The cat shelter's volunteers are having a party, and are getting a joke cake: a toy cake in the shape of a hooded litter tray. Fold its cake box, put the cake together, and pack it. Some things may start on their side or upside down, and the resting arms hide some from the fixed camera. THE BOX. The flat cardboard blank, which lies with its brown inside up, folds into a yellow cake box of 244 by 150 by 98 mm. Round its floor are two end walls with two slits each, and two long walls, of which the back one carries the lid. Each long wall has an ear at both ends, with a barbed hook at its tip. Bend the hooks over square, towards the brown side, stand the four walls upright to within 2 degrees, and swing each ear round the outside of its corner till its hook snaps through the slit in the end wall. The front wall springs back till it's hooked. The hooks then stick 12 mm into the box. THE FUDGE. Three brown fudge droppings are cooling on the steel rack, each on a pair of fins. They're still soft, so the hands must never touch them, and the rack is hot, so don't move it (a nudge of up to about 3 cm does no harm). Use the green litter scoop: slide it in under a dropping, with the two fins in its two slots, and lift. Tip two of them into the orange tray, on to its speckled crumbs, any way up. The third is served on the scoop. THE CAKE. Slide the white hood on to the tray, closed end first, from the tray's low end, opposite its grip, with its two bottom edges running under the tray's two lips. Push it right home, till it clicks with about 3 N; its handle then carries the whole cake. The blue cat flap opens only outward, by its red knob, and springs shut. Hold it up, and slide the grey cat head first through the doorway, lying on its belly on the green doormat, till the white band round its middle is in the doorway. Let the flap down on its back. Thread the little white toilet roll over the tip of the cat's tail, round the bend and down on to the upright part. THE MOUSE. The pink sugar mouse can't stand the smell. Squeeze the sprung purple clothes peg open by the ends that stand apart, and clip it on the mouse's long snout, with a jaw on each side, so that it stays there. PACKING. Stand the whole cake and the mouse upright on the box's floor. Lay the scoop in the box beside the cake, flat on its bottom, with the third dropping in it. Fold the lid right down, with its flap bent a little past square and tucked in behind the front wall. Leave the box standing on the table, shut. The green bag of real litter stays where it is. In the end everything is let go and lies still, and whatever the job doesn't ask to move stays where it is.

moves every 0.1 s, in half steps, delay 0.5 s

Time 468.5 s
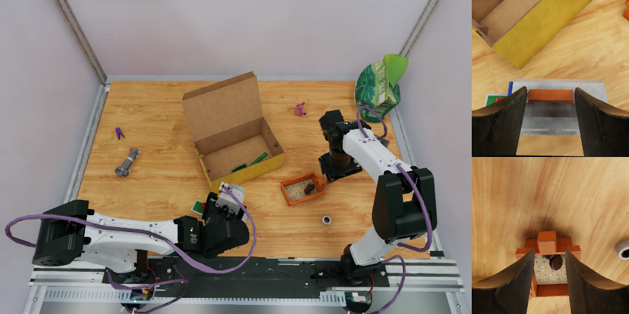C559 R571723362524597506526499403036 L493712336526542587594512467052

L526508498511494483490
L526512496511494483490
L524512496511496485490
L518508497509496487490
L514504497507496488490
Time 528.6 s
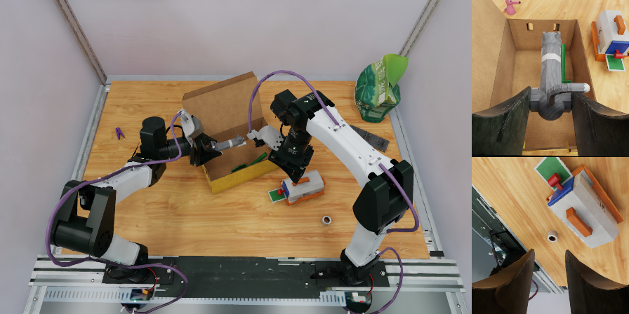C559 R539699350487598487537517591036 L484698377592517534535496406043

R472546506520440505500 L504486496504504496490
R473550508518446505500 L502486496504504496490
R477546511516456507500 L502486496504504496490
R479540513514464507500 L504486496506504496490
R483534513514472507500 L504486496506504496490
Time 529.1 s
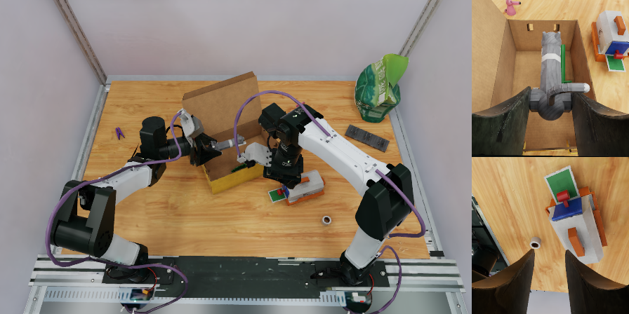C559 R536704348489599489508512599036 L484698377593517534535496406042

R483526511512478507500 L502486496506504496490
R485522509512482505500 L502488496504504496490
R488520507510484505500 L502488494504504498490
R490520505508484505500 L502488494504504498490
R490522505508486505500 L502488494504504498490
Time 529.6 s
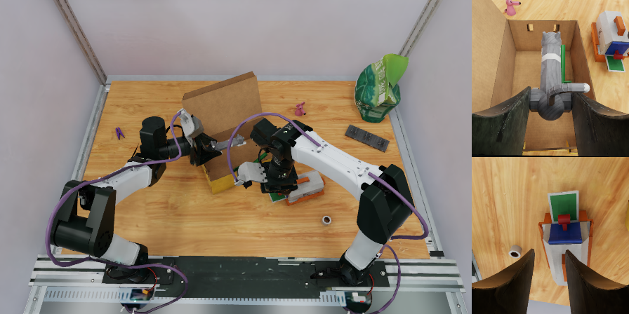C559 R533713347490599491480507598036 L484698377593517534535496406043

R492518505508488505500 L502488496504504498490
R492512503506490504500 L502488494504504498490
R494506504506492502500 L502488496504504498490
R494502504506494502500 L502490496504504498490
R496502504506496502500 L502490496504504498490
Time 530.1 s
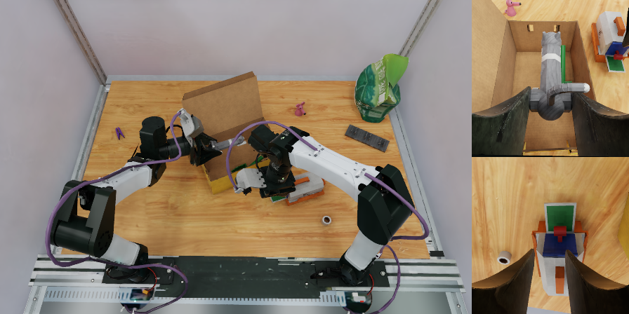C559 R532716348490599493472504596036 L484698377593517534535496406043

R496504504504496502500 L502490496504504498490
R496502504504496502500 L502490496504504498490
R496504502504496502500 L502490496
R496504502504496502500 L502490496
R496504502504496502500 L500492498
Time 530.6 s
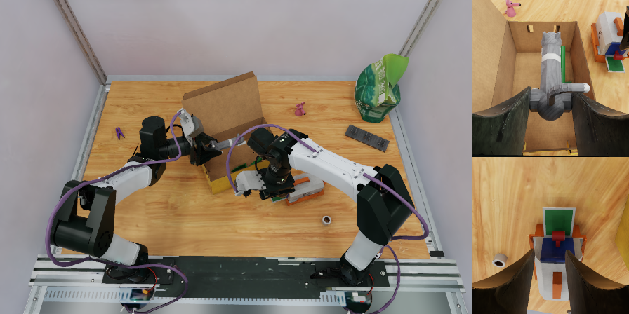C559 R531718348489599493470503595036 L484698377593516534535496406043

R498504502504496502500 L500492498
R498504502 L500492500
L500492500
L500492502
L500492502
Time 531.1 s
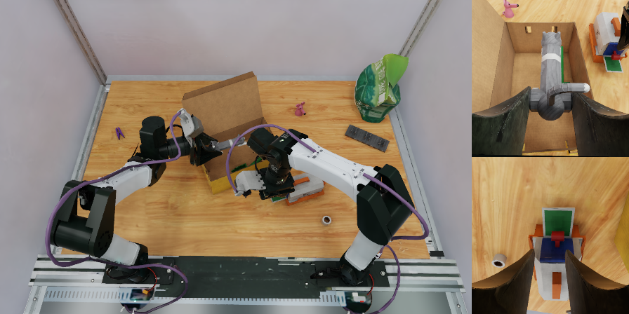C559 R531717348489599494470503595036 L485697376593516533534496406043

L500492500
L500494500
L500494500
L500494500
L500494500
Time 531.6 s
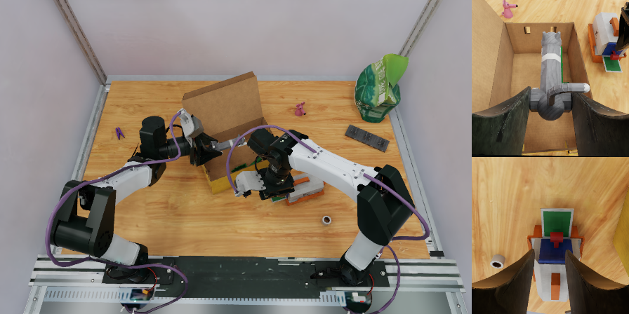C559 R531718348489599495469502595036 L485697376593516532533496406043

L500494500
L500494500
R500504500 L500494500
R498510502 L498496500
R498520506500504500500 L500496500
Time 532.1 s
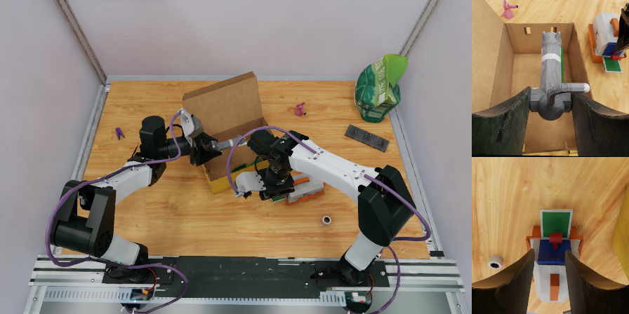C559 R531718348488599495468501595036 L485697376593516532533496406043

R497528508
R497526508
R499526508498506500500
R499526510498506500500
R501530508498506498500
R504532506496506498500
R506534506496506498500
R506530506496506498500
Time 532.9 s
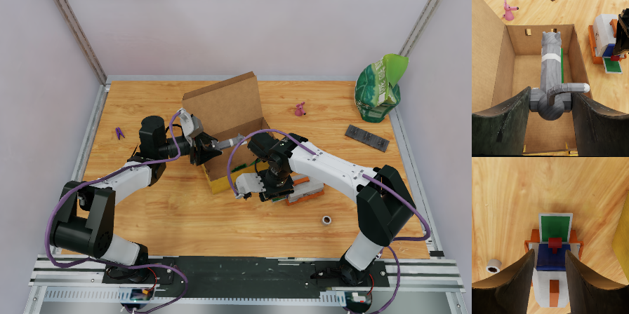C559 R530720348487599496468499595036 L485696376593515532533497406043

R508528505496506498500
R508524507496506498500
R508522507496506498500
R506518506496506498500
R506516506496506496500
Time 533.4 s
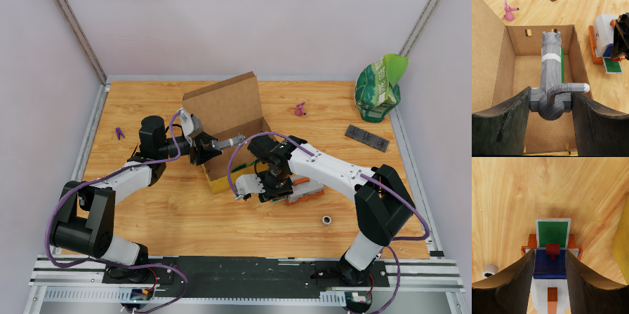C559 R530723349487599497468498595036 L485696376593515532533497406043

R508516507494506496500
R508516505494506496500
R508514505494506496500
R508512505496506498500
R508512505496506498500
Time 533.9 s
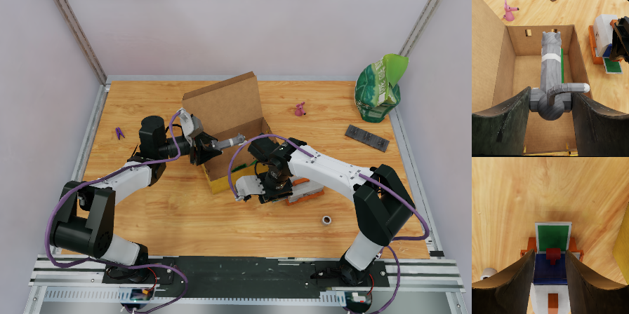C559 R530724349486599498468498595036 L485696376593515532533497406043

R508512505496506498500
R508512505496506498500
R508512505496506498500
R508512505496504498500
R504512502496504498500
R502508500
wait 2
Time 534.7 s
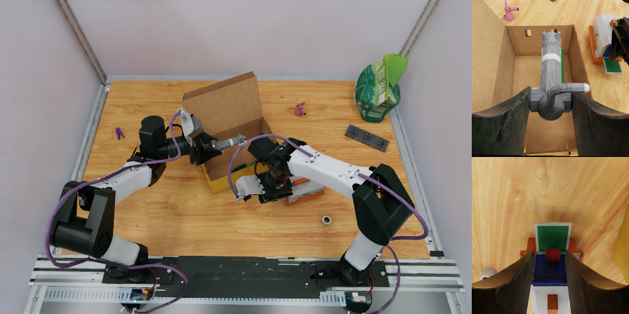C559 R530725349487599497468498595036 L485696376593515532533497406043

hold
R500502498498502500495
R500502500498502500495
R500502498498502500494
R500502498498500500494
R498500498498500500495
R498500498498500500494
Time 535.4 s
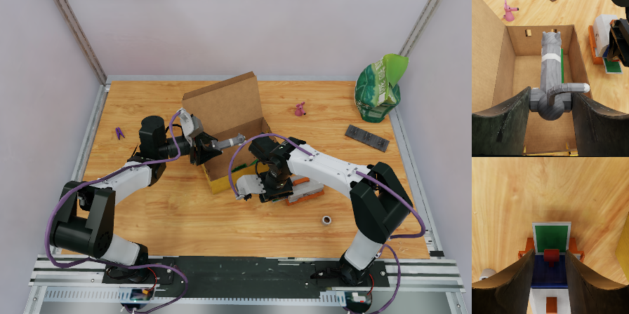C559 R531726350487599497469499595036 L485696376593515532533497406043

R498500498498500500494
R498498500498500500495
R498498500500500500494
R498498500500500500494
R498496500500500500494
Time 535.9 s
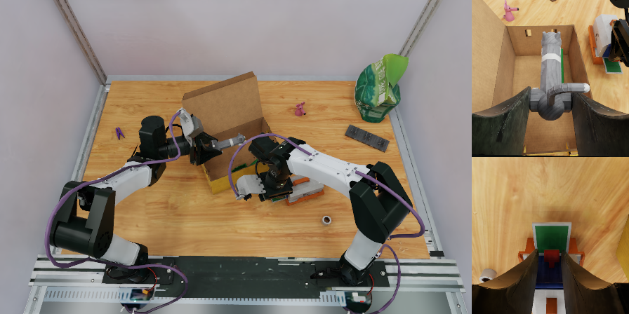C559 R531726350488599496469500595027 L485696376593515532533497406043

R498496500500500500494
R498496500500500500494
R498496500500500500494
R498496500500500500495
R498496500500500500495
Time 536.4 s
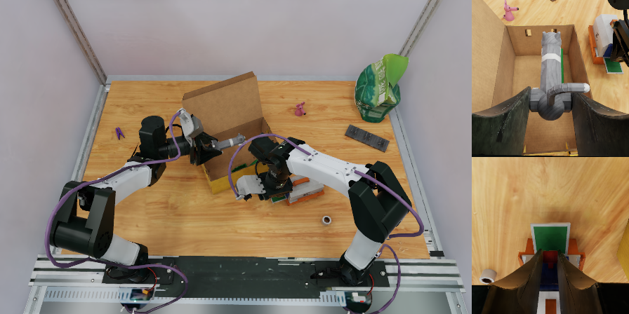C559 R531727350488599496469500595017 L485696376593515532533497406043

R498496500500500500507
R498496500
R498496502
R498496500
R498496502
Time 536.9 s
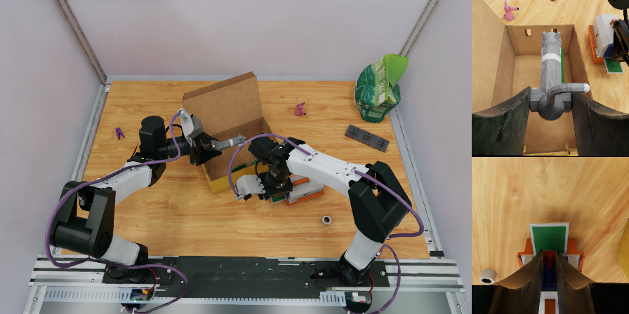C559 R531727350488599496469500595015 L485696376593515532533497406043

R498496502
R498496502
R498496502
R498496500
R498496502
R498496502
R498496500
R498496500
R496494500498500506500 L501498490
R492492499497500512500 L501496480498502498490
R488484497492500526500 L503492456498506496490
R482478495487500539500 L506486440496508494490
R478470493485498551500 L509486422495512492490
R477466488484496557500 L514486413495514490490
R477464484484494561500 L516496411497516492490
R475462484484492563500 L518504409499516492490
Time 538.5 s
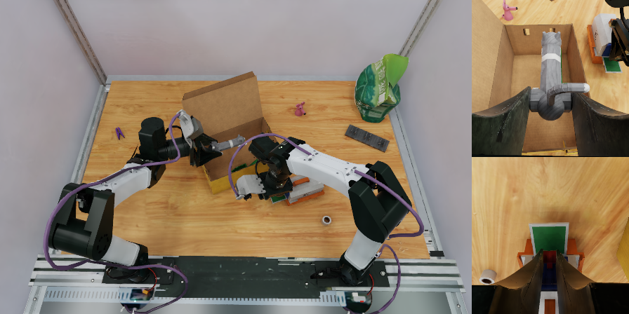C559 R531727350487599495470500595015 L485696375593515532533498406043

R477460484484492565500 L519518417502516496490
R479458485486492565500 L521530423506512498490
R481456485486490567500 L514542435502510500490
R483454483486490567500 L506552444498506504490
R487454485488490567500 L495556454486502505490
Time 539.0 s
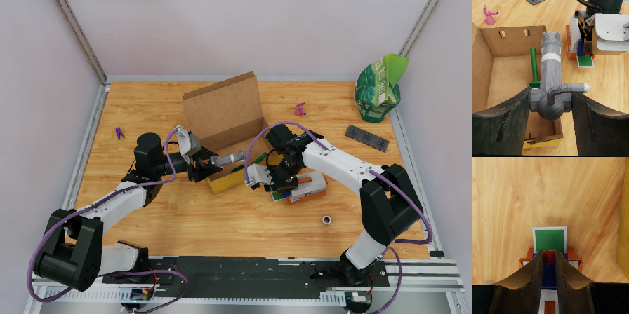C559 R530723350460591487474503596015 L486695358596511526527498404042

R489458483486490565500 L491556457476500504490
R487466481488490557500 L502558470474498504490
R487474481489490547500 L517564481474494504490
R485478479494492534500 L538564500488488503490
R485478481494494526500 L553564515500482502490
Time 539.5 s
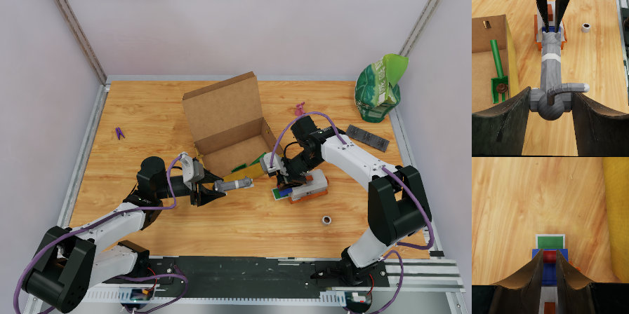C559 R530718352433571480474502597015 L489703343598512518519497402042

R485480483497496520500 L558546532514478499490
R485482485495496518500 L557522544524476494490
R487484485495498516500 L543496547527476490490
R487486487495498516500 L539484547523480487490
R489484487495500514500 L535480542519484487490
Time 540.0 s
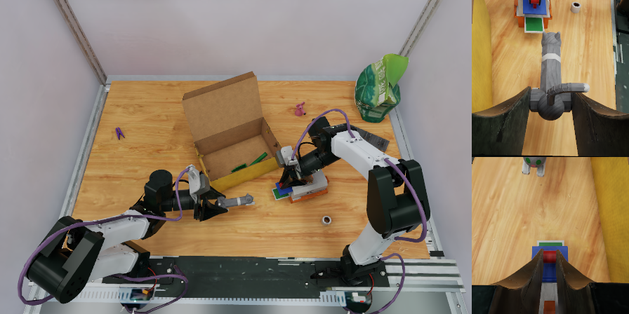C559 R531716351421556476471501596015 L491715337597519516519487403042

R489484487495500514500 L536484536515488491490
R489484487495500514500 L536486532510490493490
R489484487495500514500 L534480530509492491490
R489484487495500514500 L532484530507494492490
R489486487495500514500 L530490526502496494490
